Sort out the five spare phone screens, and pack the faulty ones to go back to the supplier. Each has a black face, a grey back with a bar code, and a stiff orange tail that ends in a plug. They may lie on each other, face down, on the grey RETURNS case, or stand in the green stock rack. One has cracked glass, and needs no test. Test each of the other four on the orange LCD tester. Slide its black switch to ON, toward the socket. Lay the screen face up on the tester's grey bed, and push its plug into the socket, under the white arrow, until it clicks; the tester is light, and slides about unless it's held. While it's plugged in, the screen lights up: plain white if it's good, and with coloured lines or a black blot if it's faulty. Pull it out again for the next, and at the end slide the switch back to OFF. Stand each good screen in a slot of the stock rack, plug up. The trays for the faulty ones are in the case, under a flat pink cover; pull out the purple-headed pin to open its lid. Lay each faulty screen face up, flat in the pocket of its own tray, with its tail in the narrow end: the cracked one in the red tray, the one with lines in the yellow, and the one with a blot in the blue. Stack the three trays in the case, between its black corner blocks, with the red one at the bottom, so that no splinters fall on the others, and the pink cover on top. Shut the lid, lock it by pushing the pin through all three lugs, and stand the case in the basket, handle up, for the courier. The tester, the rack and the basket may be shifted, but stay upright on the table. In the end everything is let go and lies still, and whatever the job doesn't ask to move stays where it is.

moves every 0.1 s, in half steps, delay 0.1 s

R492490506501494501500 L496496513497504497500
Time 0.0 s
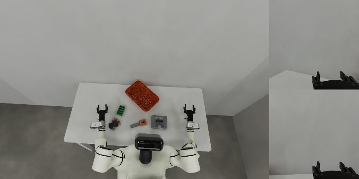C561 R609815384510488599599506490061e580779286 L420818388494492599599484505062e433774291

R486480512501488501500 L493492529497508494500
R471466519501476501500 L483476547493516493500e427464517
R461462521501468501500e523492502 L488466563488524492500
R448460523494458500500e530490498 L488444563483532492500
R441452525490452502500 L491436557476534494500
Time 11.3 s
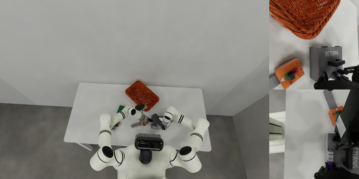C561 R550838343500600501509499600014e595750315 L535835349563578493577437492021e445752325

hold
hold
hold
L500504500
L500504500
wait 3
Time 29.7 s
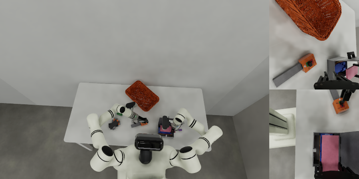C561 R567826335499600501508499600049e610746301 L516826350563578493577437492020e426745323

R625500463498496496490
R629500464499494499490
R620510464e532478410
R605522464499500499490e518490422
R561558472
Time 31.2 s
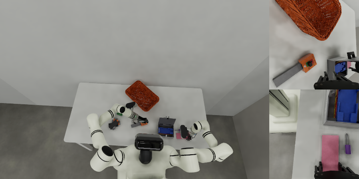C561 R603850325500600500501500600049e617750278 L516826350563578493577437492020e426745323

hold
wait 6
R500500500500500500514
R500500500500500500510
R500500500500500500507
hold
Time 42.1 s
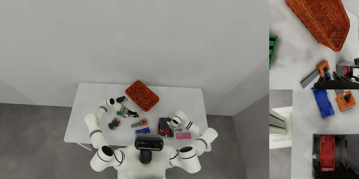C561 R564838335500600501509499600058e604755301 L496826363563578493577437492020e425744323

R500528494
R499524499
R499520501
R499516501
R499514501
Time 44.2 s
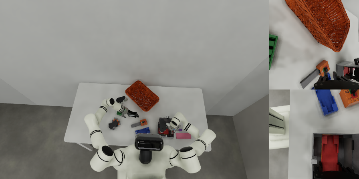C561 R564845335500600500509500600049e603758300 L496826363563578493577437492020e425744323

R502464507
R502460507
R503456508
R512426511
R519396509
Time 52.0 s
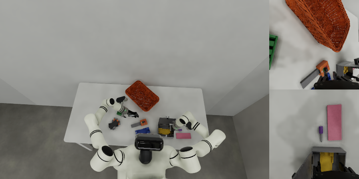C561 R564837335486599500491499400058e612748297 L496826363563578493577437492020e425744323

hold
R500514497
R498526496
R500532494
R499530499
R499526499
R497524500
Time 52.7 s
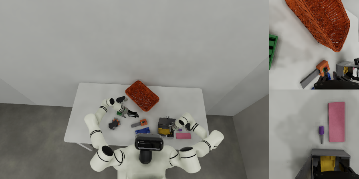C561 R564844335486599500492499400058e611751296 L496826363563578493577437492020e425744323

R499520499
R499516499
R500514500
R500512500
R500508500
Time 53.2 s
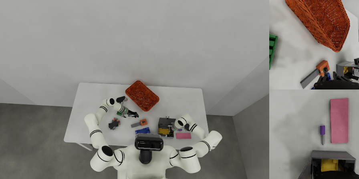C561 R564848335486599500492499400058e609753296 L496826363563578493577437492020e425744323

hold
R501500499501500499482
R500500497501500499482
R500500497500500500488
R501500499500502500491
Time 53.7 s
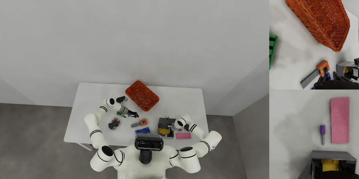C561 R564849335486599501492499400049e609753296 L496826363563578493577437492020e425744323

R501500499500502500491
R501500499500500500491
hold
hold
hold
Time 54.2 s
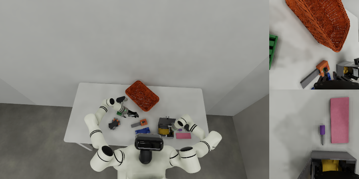C561 R564849335486599501491499400049e609753296 L496826363563578493577437492020e424744323

hold
R500488503 L477496501
R502476504 L453490500
R499466507 L410494503
R499464507 L385498503
R499464504 L387504501
R499464504 L407502501
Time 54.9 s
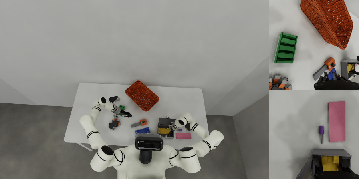C561 R564842335486599500491499400049e611750296 L478825363563578493577437491020e419742321

R499460507 L436504501
R499456510 L458508502
R496430507 L485504502
R493406504
R465422500501494499490e493482529 L504498501
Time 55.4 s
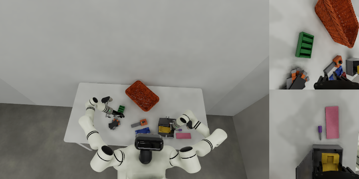C561 R563826335485599500491499400049e611745300 L466826363563578493577437492020e418742320

R439446492501490499490e473504543
R393474488501484501490
R372490493501482501490
R358494494503478503490
R358494494503478503490
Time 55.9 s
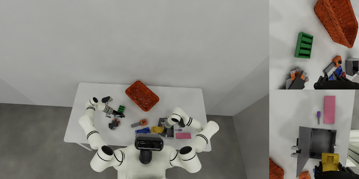C561 R540820333487599499500499400049e598746313 L466826363563578493577437492020e418742320

R358496491501480501490e375530564
R357496490501480501490e367526552
R355496485500480503490
R359496484500480503490
R362498484500480503490
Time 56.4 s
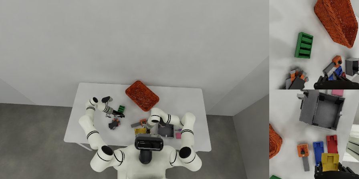C561 R510820331487599497513499401049e572750326 L466826363563578493577437492020e418742320

R366498482500480500490
R393520483500484500490
R417540483500488503490
R459578489500494500490
R480602492
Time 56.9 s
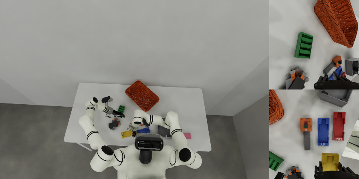C561 R485827329487599496525499403049e548749326 L466826363563578493577437492020e418742320

R494594492e494524483
R493578493e493512490
R490550502
R492532500
R491522497
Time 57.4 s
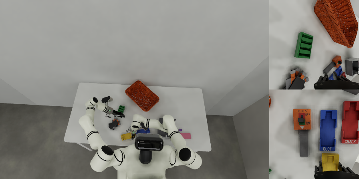C561 R483846329487599496525499403049e545754323 L466826363563578493577437492020e418742320

R493520499
R494510497e495488506
R497504497e499486510
hold
hold
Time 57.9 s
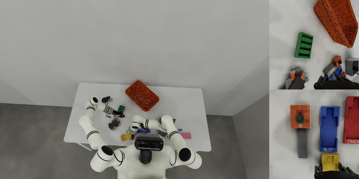C561 R483849328487599496525499403049e544754322 L466826363563578493577437492020e418742320

hold
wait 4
R500500500500500500514 L496500496493488504534
R500500500500500500510 L491502495483474509534
R499500501500500500507 L476510491474454517523
Re497482509 L470512488465440522507
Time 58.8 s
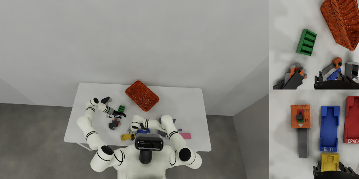C561 R483849328487599496525499403058e543754323 L466826362560580495580440510050e415741318

R496488502e498474514 L464510486463434523500
R496474507 L464510491465428522500
R499460507 L466510490468426522500
R504450507 L467508488471426519500
R513426515501494501500 L467508491474424519500
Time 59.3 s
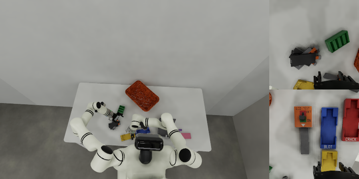C561 R482844329487599496526499403058e544749326 L459829359545589501558470576054e406734314

R521406519501490501500e530434536 L467510491475424518500
R531428526504464504500e541444530 L470506494479424516500
R535458527510438507500 L471506493481422518500
R538484524510428510500 L473504494485422516500
R533496523512420511500 L474504495489422515500
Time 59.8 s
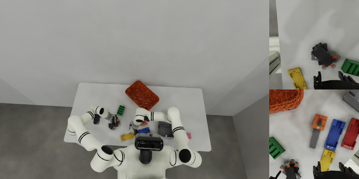C561 R487828333484599495558506419058e553739331 L452832355528596506489497599054e404725314

R533502526513420512500 L474504495492426512500
R532502524513420512500 L477504495493430510500
R533502526513420512500 L476508491496450507500
R532502524516420512500 L476514488500470506500
R532502524517422514500e542512493 L478522491500484503500e488528483
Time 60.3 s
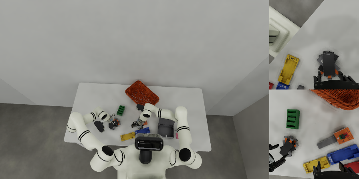C561 R494827340477597494597522487058e564738332 L445835352513598511434500575054e405720316

R531502523517422514500e539514490 L488526495e489540482
R533504523517422514500 L491522492
R532502521520422513500 L497510492
R529502524522424515500
R529500524522424515500
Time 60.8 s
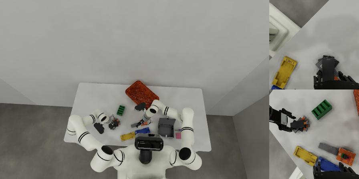C561 R502827346470595492572528563058e573740330 L443838352512599512431500572054e403724314

R529500524523424516500 Le496512493
R529500524525424518500 Le495514490
R531502523525426518500 L497504494
R531502523528426517500
R530514517525438515500
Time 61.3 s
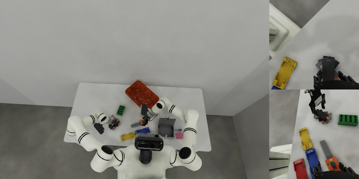C561 R509827352463592490503512599058e579742328 L443839351512599512431500572054e403726313

R530526517519448512500
R525550515509472508500
R516570512
R499560504
R485540502
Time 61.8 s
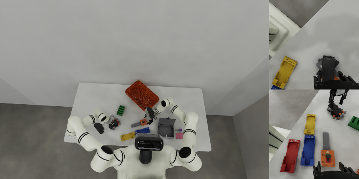C561 R516838357459591489472499596058e579748325 L443838352512599512431500572054e402726313

R484518499
R490504499
R496498502
hold
hold
hold
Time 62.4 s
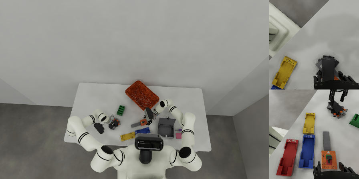C561 R515842357459591489472500596058e576750325 L443838352512599512431500572054e402726312

hold
hold
hold
R499512499
R496524499501502499500
R491528495 L501500499
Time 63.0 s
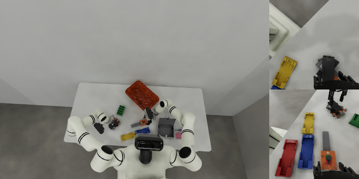C561 R514843358459591489473499596058e575750325 L443838352512599512431500572054e402726312

R490526493
R488524495 L500510497
R487522496 L500522497
R491512497 L499526499
R494504497 L501524501500498500500
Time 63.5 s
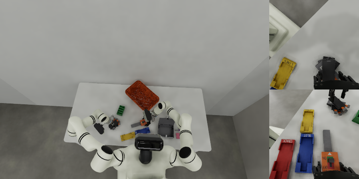C561 R512849357460591490473499596058e571753325 L443841352512599512431500572054e403728312

R497500500500500500478 L501514501
R497500500500500500478 L503506500
R497500500500500500486
R500500500500500500488
R500500500500500500488
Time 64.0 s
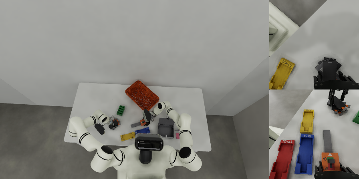C561 R512849357460591490473499596048e571753325 L443843352512599512430500571054e404730313

R500500500500500500488
L500500500500500500477
L500500500500500500477
L500500500500500500485
L500500500500500500492
L500500500500500500492
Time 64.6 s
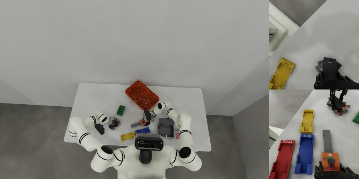C561 R512849357460591490473499596048e570753325 L443843352512599512430500571039e404729313

L500500500500500500492
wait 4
L503486503
L504474504
L526458505500504500490
L545452501501510501490
L582468500501528501490
L602488496501542501490
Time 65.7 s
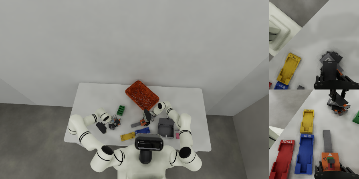C561 R512849357460591490473499596048e570753325 L452835352512599511436499577039e408726317

L624498493499548499490
L628500491499550499490
L614506492500544497490
L599512488500536497490
L566530491500520500490
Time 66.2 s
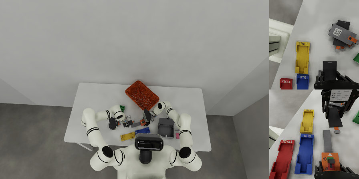C561 R512849357460591490473499596048e570753325 L477836350516599506468499595039e421730327

L546544494500508500490
L525540496e525544496
L521528498e517536494
L513524498
L510522501
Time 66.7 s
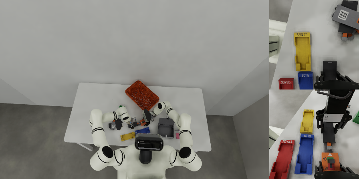C561 R512849357460591490473499596048e570753325 L486844350516599505474499596039e430738328

L507512501
L504504498
hold
hold
L507502501
L513504504
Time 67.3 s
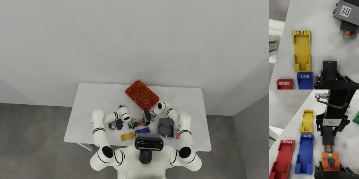C561 R512849357460591490473499596048e570753325 L487847350516599505474499596039e432740328

L519502504
L520500502
L526500505
L526500505
L523500505
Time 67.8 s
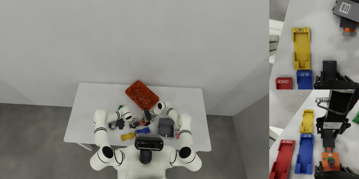C561 R512849357460591490473499596048e571753325 L489847351514599504474499596039e435740329

L521498503
L520498502501500493490
L520498502501500493490
L520498502
L519498504
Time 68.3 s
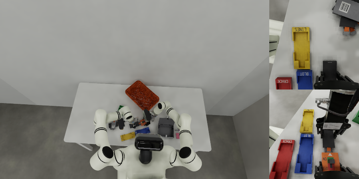C561 R512849357460591490473499596048e571753325 L489847351514599504474500597039e436740329

L519498504
L517498502
L506498500
L506498500
L506498500
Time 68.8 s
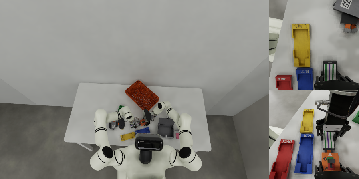C561 R512849357460591490473499596048e571753325 L491847352516599505474500596040e435741329

L494500497
L484500493
L476500494
L469500493
R504500504 L463500493
R507502504 L459502494
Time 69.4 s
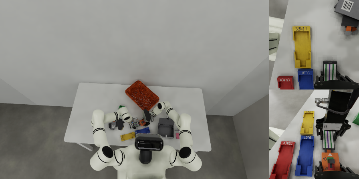C561 R511849356459590489473500596048e570753325 L489846350519598505474500596040e432740328

R507502504 L469484504
L486464512
L495450517
L493448516
L478468474503500497490
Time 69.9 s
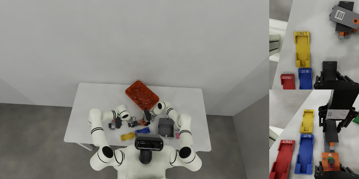C561 R512849357460591490473499596048e570753325 L487839352518598504474500596040e427735328

L462488432504500493490
L443502397503502491490
L440502395504502490490
L447512410503500491490
L458520434503498494490e438530426
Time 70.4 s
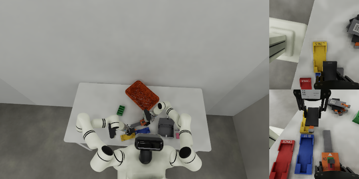C561 R512849357460591490473499596048e570753325 L479835332528596507475500597039e411733319

L473534464e470540447
L481548482
L493540499
L499530499
L496518499
